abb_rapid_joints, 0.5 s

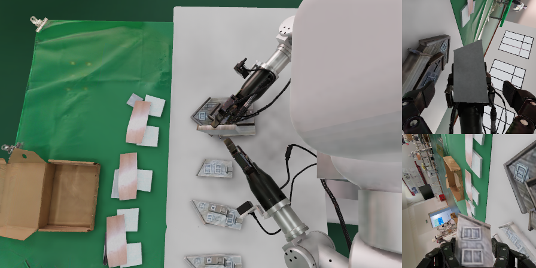R joints -4 18 -81 77 122 -66 70, 235 -76 148, 59 76 -26, -44 4 -90, 63. L joints 14 -29 108 -100 -138 31 -53, 193 -25 170, 56 -76 -32, 42 -7 91, 97. Camera 279 105 990, 2 -18 -98, -100 -9 0
T_ROB_R: MoveAbsJ [-3.7,18.4,-81.1,77.0,121.9,-65.6,69.8], vmax, fine, tool0;
T_ROB_R: g_MoveTo 63.0;
T_ROB_L: MoveAbsJ [13.7,-29.4,108.3,-100.3,-137.9,30.8,-52.6], vmax, fine, tool0;
T_ROB_L: g_MoveTo 97.5;

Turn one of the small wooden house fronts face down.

T_ROB_R: MoveAbsJ [-3.4,17.8,-81.4,76.8,121.8,-65.3,69.6], vmax, fine, tool0;
T_ROB_R: g_MoveTo 46.5;
T_ROB_L: MoveAbsJ [5.2,-26.0,116.2,-97.1,-134.9,25.7,-56.2], vmax, fine, tool0;
T_ROB_L: g_MoveTo 97.1;
